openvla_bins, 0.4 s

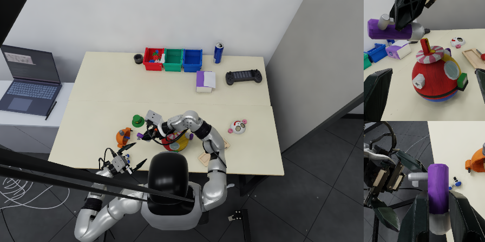R -153 64 878, -85 33 40, 14 -59 79, 17. L -178 131 890, 80 -54 28, 59 80 -13, 77. Camera 1058, -2 -47 -88

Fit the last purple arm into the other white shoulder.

152 113 120 91 90 152 0 157 127 145 171 161 143 233
